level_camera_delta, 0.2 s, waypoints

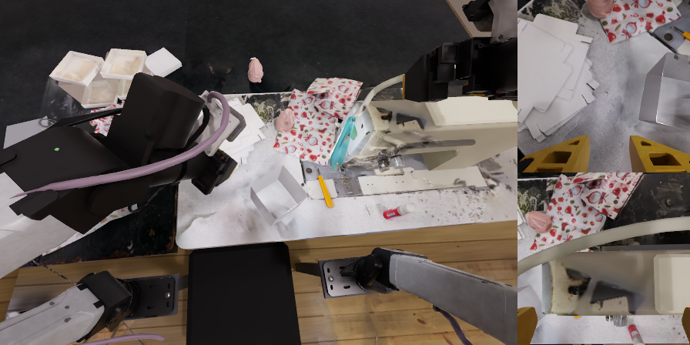R 297 248 250, -4 88 47, 100 1 8, 94. L -54 376 186, 41 79 46, 76 -2 -65, 25. Camera 568, 4 92 38, 100 -4 0

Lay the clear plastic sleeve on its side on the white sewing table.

L535516497502512499499
